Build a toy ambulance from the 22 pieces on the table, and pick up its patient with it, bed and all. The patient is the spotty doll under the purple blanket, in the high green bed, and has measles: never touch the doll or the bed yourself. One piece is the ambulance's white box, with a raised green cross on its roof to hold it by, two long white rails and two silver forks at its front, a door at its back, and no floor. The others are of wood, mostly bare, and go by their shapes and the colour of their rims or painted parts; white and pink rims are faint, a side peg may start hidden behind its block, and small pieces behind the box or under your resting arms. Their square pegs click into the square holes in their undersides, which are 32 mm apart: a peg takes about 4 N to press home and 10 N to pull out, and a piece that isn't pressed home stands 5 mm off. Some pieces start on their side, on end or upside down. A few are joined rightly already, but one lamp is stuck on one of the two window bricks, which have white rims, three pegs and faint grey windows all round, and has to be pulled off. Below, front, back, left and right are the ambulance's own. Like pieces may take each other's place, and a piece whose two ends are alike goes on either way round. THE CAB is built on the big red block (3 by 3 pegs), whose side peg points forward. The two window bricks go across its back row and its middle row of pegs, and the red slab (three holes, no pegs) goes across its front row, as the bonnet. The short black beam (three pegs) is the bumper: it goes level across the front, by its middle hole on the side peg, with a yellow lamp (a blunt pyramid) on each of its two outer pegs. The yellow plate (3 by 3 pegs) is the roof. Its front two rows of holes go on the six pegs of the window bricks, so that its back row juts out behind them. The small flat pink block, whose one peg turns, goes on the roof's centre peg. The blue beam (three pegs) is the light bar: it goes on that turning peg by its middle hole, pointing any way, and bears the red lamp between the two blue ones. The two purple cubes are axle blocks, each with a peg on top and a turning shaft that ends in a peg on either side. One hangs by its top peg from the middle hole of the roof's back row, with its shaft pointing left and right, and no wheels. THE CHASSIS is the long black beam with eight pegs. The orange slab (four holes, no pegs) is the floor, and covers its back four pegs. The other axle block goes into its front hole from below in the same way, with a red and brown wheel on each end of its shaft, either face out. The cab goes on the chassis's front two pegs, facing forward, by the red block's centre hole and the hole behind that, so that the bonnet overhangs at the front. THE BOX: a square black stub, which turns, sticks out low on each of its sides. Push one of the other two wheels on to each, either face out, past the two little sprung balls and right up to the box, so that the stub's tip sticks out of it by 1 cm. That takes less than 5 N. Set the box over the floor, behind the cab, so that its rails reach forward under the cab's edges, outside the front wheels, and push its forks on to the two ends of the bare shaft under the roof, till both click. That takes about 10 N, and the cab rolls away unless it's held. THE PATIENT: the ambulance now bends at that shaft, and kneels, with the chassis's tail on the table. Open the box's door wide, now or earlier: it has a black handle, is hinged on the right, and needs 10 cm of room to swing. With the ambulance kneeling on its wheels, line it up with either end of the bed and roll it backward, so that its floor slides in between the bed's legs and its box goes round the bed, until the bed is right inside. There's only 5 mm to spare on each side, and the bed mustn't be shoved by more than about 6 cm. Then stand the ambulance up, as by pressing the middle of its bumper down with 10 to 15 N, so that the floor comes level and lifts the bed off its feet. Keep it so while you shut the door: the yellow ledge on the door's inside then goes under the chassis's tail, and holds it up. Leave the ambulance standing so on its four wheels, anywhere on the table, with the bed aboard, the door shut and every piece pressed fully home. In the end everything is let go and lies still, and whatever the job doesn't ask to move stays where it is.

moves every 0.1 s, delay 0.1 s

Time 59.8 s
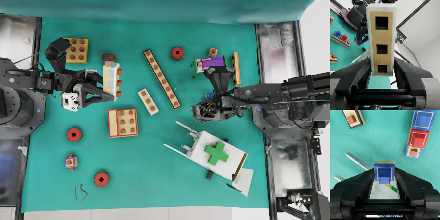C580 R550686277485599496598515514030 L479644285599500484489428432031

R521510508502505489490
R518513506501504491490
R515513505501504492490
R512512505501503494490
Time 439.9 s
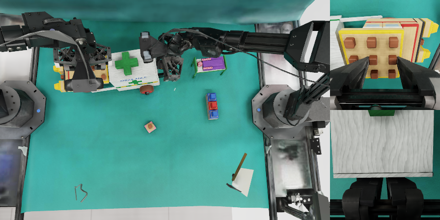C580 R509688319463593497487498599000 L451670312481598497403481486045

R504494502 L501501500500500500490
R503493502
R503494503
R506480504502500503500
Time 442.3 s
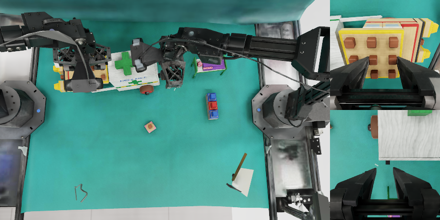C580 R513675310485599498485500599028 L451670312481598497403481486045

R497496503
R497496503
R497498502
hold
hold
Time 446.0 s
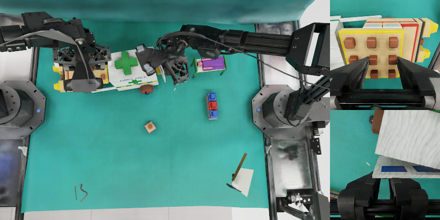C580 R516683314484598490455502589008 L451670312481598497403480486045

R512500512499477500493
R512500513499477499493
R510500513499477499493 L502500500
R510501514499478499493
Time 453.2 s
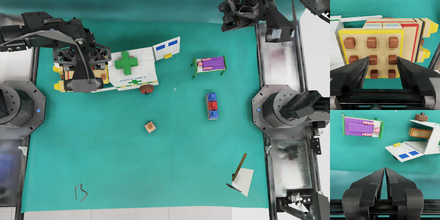C580 R555644331464593490412463471000 L451670312481598497403480486045

R499529502492502495500
R498525502493501495500
R498522502494501495500
R498519502495501496500
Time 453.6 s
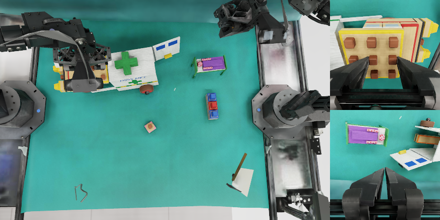C580 R555650331468594486410465473000 L451670312481598497403480486045

R498518501495501496500
R499517502495501496500
R499517502496501497500
R499516502496501497500
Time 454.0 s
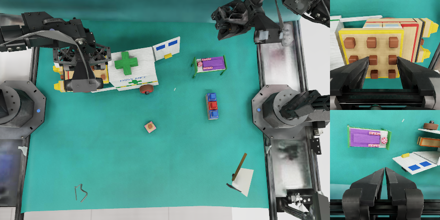C580 R555654330471594482409467474000 L451670312481598497403480486045

R499514502496501497500
R498511502497501498500
R498509502498501498500
R498508502
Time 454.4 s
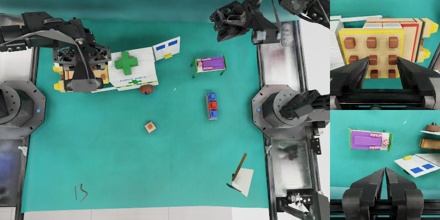C580 R555655330472594481409468475000 L451671312481598497403480486045

R498508502
R499508502
R499505502
R500504502
R499502501
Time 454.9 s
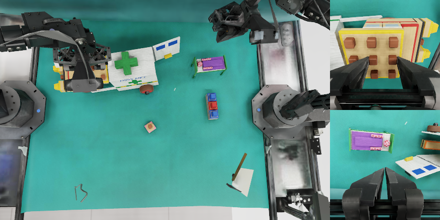C580 R555657331473594480408468475000 L451671312481598497403480486045

hold
hold
hold
hold
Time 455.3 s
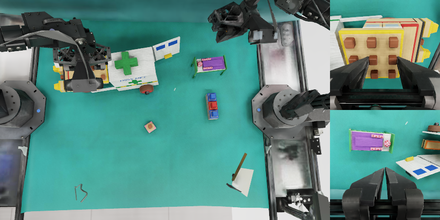C580 R555657331473594479408469476000 L451670312481598497403480486045

L504492502501500497490
L507484504502499495490
L510487506501500496490
L513489508501502497490
L519492509501503498490
L522493508501503498490
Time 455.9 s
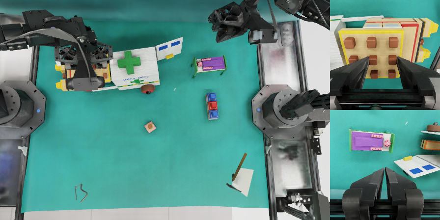C580 R555657331473594479408469476000 L454670313481598497403481487045

L526492507501502497490
L526491507501502497490
L527491505
L527491504
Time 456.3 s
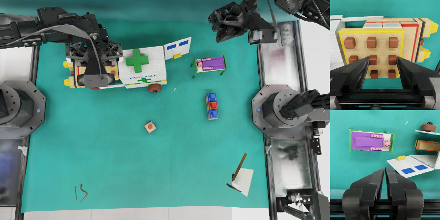C580 R555657331473594479408469476000 L460670315482598497402481488045

L527490503
L527490503
L527490502
L528490501
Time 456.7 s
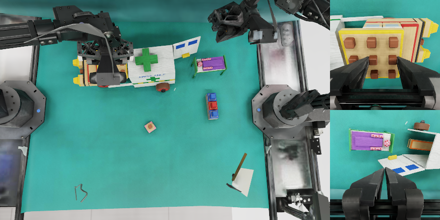C580 R555657331473594480408469476000 L468670317481598497402481489045

L528489501
L527489501
L527488500
L527487499501499497490
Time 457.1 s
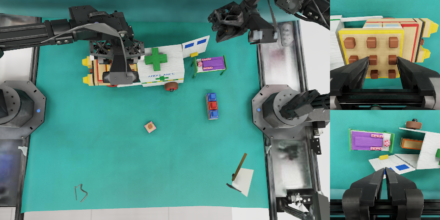C580 R555657331473594480408469476000 L477670317481598497403481489045

L519487499501499497490
L516487498501500497490
L515487499501500497490
L510491499
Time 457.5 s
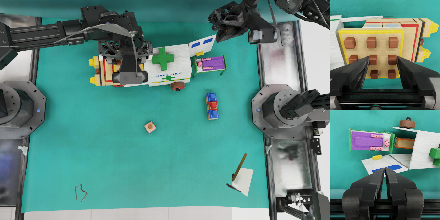C580 R555657331473594480408469476000 L481670317481598497403480488045

L505493497501500498490
L501495497500501499490
L499497496
L500499497
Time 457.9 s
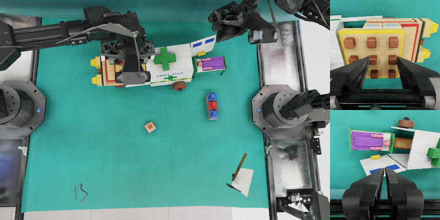C580 R555657331473594480408469476000 L482670317481598497403481488045

L499502496
L500503496
L501502496
L501502496
L501502496
L500502497
L500502497
L500502497
L500502497
L500501496
L500502497
L499494499501500498490
L500485500502500496490
L502488505502502497490
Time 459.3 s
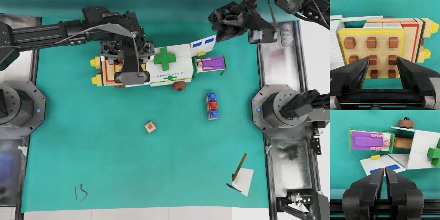C580 R555657331473594480408469476000 L482671317481598497403481488045

L505489509502505497490
L506489509501505496490
L504492507501503497490
L501494503
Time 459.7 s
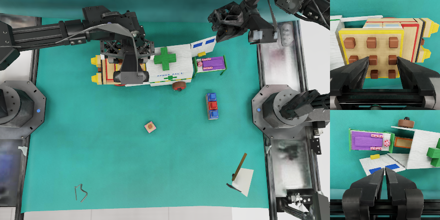C580 R555657331473594480408469476000 L482670318482598498402482491045

L499497502500502499490
L498499502
L498502502
L498504502
L499505502
L499504502
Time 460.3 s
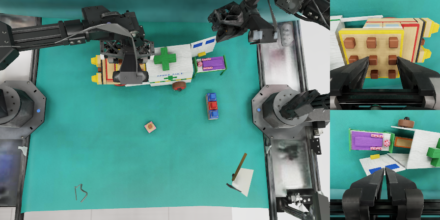C580 R555657331473594480408469476000 L482671318482598498402482491045

L499504502
L498504503
L499503502
L499503502
L499504502
L499503503
L499504503
L499503502
L506499502501501498490
L513494503502500497490
L518495504502500497490
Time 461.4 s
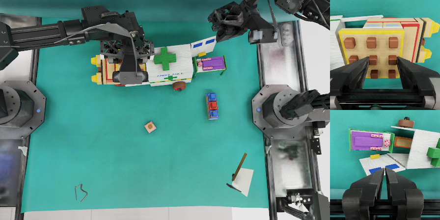C580 R555657331473594480408469476000 L483671318483599499402483491045

L521496505502501497490
L522494504501500498490
L522494502
L521495500501498498490
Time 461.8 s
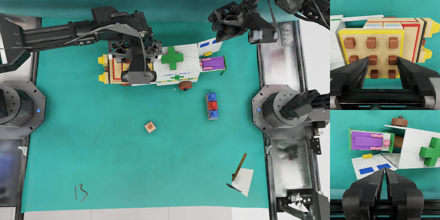C580 R555657331473594480408469476000 L489671319483599499402483491045

L519494499501497498490
L516494498501498498490
L514494497501498498490
L513494496501497498490
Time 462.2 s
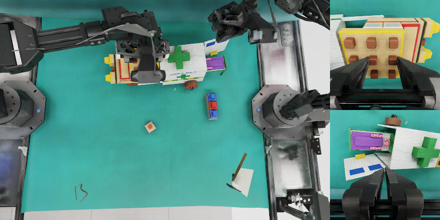C580 R555657331473594480408469476000 L494671319483599499402483489045

L510495495500498498490
L505496495
L501499494500499500490
L500501493
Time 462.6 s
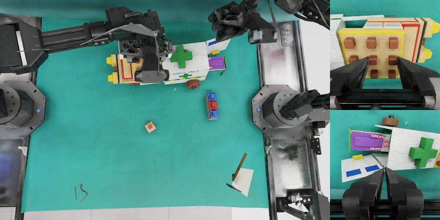C580 R555657331473594480408469476000 L495671320483599499402483488045

L499502493499499501490
L500500493
L500500494
L500502493
L499501493
L500501493
L500502493
L500502493
L500501493
L500502493
L500501493
L500501493
L502488498501499497490
L505475503503500494490
L504481507502502495490
L505486508502504496490
L504489508501504497490
L503491505501503498490
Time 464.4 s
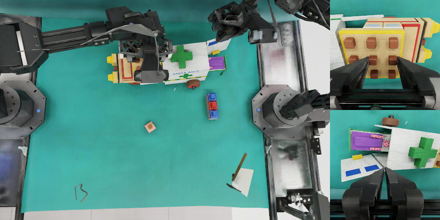C580 R555657331473594480408469476000 L496671320484599500402484490045

L500493504
L498495503501502499490
L497498502
L497501502
L497502502
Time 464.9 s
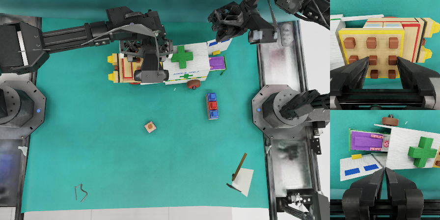C580 R555657331473594480408469476000 L496671320484599500402484491045

L497503502
L497503503
L498503502
L498502503
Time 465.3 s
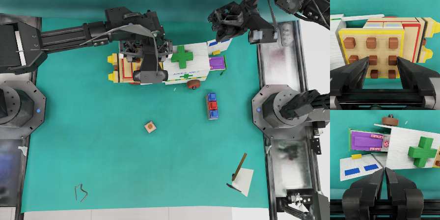C580 R555657331473594480408469476000 L496671320485599501402485491045

L497502503
L497502503
L498502502
L497502502
L497503503
L497502503500501501514
L498502502500501501512
L497502503500501501510
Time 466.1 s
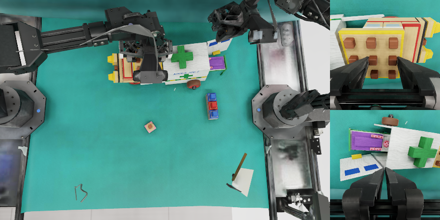C580 R555657331473594480408469476000 L495671320484599501402485492055

L498500503
L498501503
L498501502
L498501502
L498501503
L501493503
L504487504501500499500
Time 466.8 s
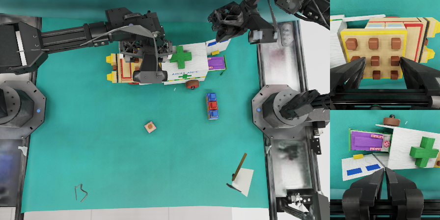C580 R555657331473594480408469476000 L495671320484599500402484492056

L505477504
L506468503501500497500
L503459503499499494500
L501455503498497492500
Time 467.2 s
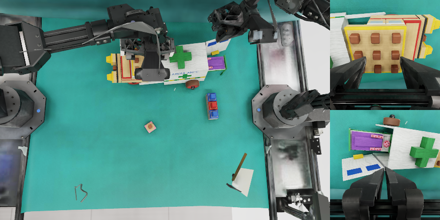C580 R555657331473594480408469476000 L497666320483599500402483491056

L493467502493493491500
L487477500490490489500
L482487498488488488460
L482491497488486487460
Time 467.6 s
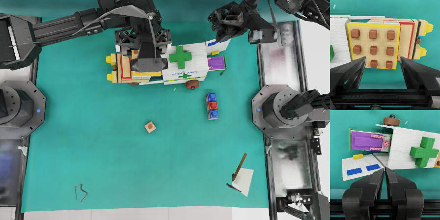C580 R555657331473594480408469476000 L493663320491599487402489484043

L483490495489485487460
L485490494489484487477
L485490494489483488492
L485491494490482488500
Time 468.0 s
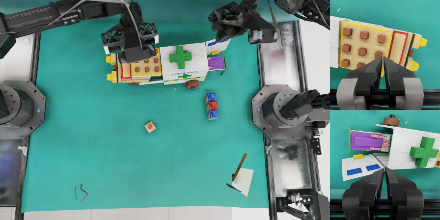C580 R555657331473594480408469476000 L488664318507596473406497467000

L486492494490482488500
L487492495491482489500
L487494496491481490500
L487495497491481491500
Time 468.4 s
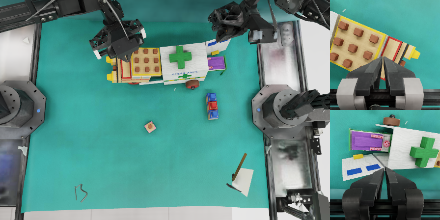C580 R555657331473594480408469476000 L483665317523591465415501448000

L486496498491480491500
L486497498491479492500
L486498499492479492500
L486498500493479493500
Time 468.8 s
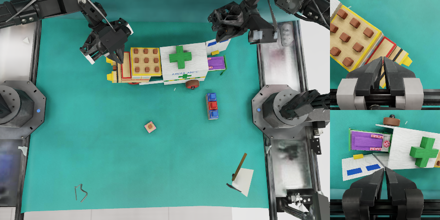C580 R555657331473594480408469476000 L478667316538585463429501429000

L486499501493479493500
L486500502493479494500
L485502502493479495500
L486502502494479495500
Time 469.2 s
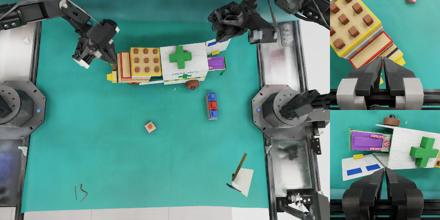C580 R555657331473594480408469476000 L472669316551579467448497414000

L492506502495483496500
L498509502496487497500
L502509501497491498500
L502508501498493498500
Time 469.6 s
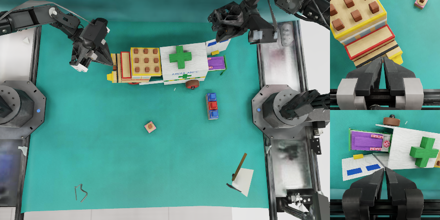C580 R555657331473594480408469476000 L470672317557577471462494408000

L502507501498495499500
L504505501499497499500
L507502502
L507501501
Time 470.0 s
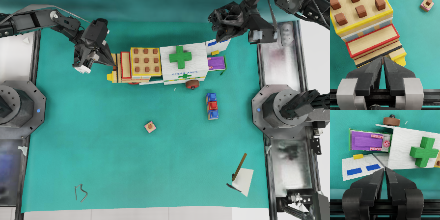C580 R555657331473594480408469476000 L471675318560576474468493406000

L505501499
L503499498
L503498497
L502498497
